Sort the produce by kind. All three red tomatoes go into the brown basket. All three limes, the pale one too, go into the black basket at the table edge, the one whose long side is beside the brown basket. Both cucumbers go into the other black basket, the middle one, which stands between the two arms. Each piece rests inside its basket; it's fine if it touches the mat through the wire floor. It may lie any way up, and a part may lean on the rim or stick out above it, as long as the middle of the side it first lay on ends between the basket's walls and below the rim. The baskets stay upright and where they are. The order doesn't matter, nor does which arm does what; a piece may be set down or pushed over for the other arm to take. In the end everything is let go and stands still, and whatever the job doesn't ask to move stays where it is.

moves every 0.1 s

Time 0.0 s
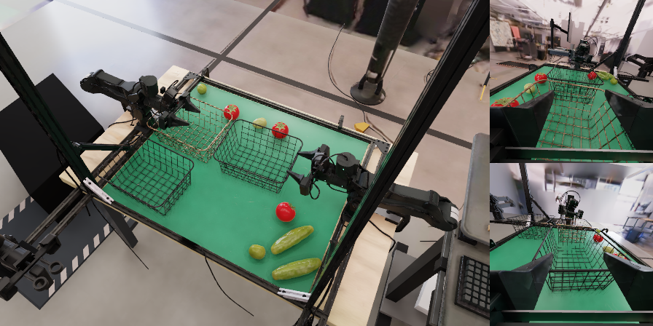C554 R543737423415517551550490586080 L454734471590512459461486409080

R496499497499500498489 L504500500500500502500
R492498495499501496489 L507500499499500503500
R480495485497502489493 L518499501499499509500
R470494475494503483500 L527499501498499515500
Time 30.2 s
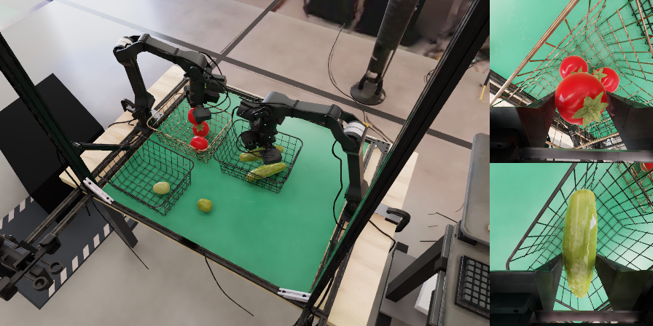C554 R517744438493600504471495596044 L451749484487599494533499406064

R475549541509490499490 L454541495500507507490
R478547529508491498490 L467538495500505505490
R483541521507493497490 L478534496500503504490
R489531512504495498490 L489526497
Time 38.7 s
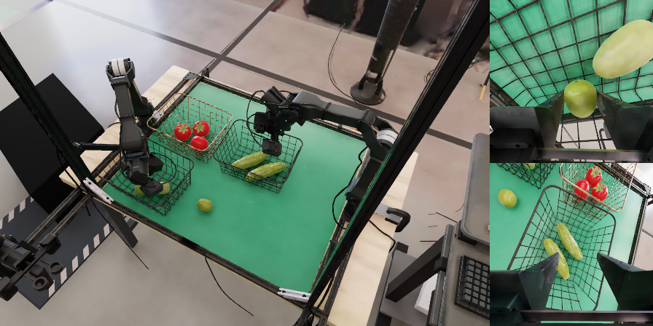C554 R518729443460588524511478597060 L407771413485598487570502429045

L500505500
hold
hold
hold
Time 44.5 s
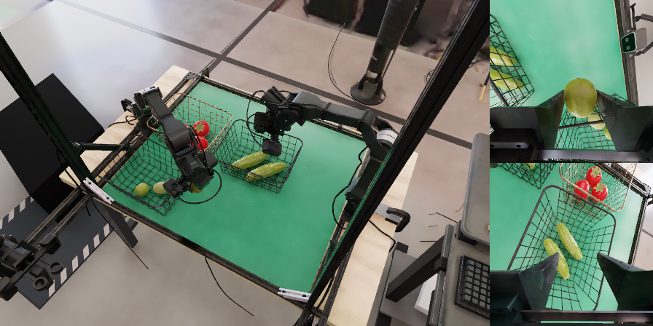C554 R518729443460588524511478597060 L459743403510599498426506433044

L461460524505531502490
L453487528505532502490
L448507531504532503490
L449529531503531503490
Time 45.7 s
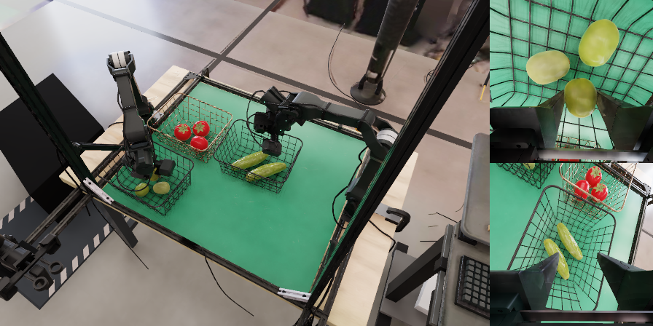C554 R518729443460588524511478597060 L415769429500600502404500527044

L498512501
L499505500
L500502500
hold
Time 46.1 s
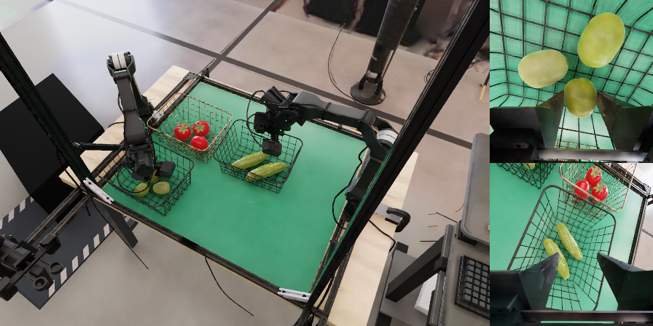C554 R518729443460588524511478597060 L415771429500600502404500527044

hold
L500500500500500500517
L500500500500500500517
L500492500500500500515
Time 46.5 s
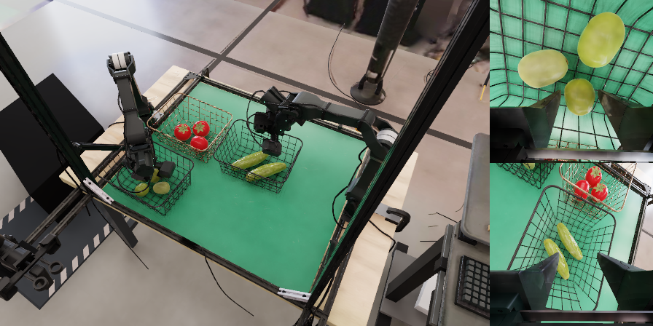C554 R518729443460588524511478597060 L415771429500600502404500527059

L500485500
L500465500497497499500
L500451500495493499500
L500439498492489498500
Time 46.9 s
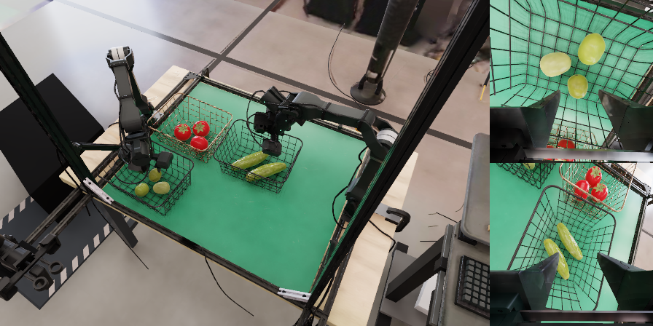C554 R518729443460588524511478597060 L415756429502600497402502521060

L500436500491486498500
L500441500491486499500
L500450501492488500500
L500468500495493500500
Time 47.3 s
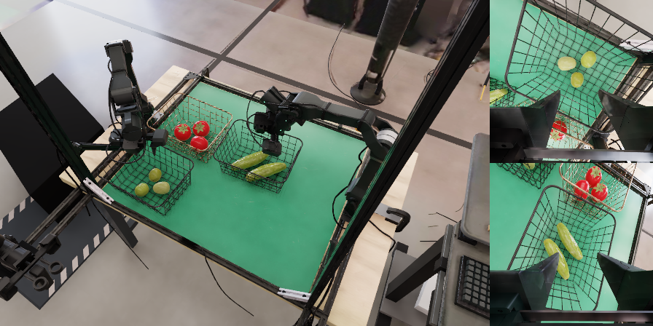C554 R518729443460588524511478597060 L415736429504599488400505504060

L500479500497495500500
L500491500
L500497500
hold
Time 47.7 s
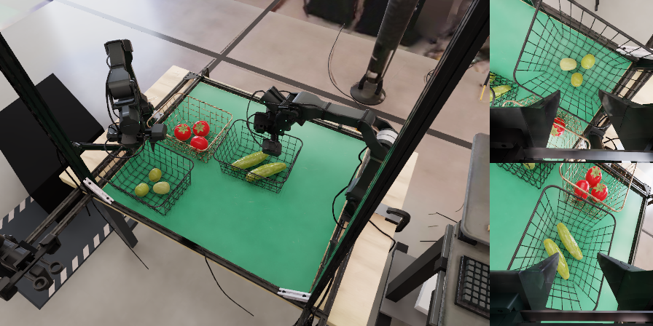C554 R518729443460588524511478597060 L415731429505599486400505500060

hold
hold
hold
hold
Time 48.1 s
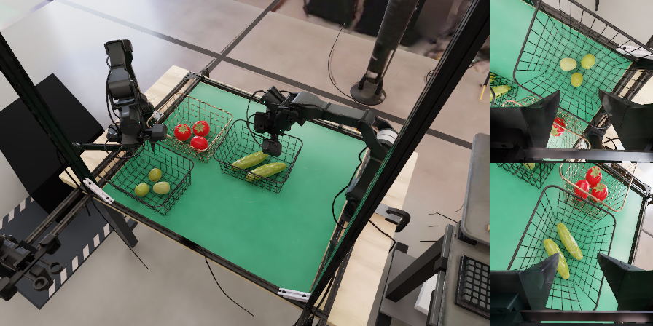C554 R518729443460588524511478597060 L415731429505599486400505500060

hold
hold
hold
hold
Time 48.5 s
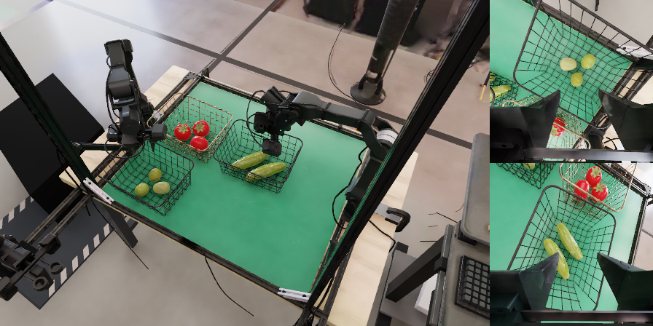C554 R518729443460588524511478597060 L415731429505599486400505500060

hold
hold
hold
hold
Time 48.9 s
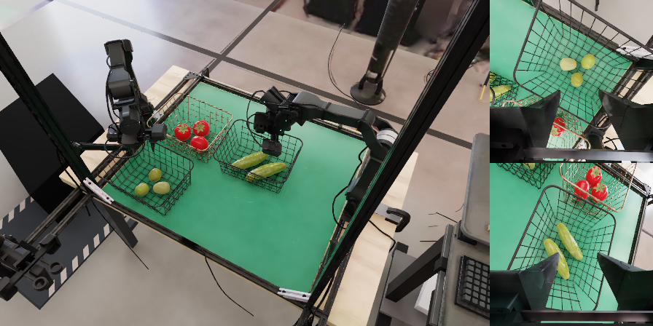C554 R518729443460588524511478597060 L415731429505599485400505500060

done
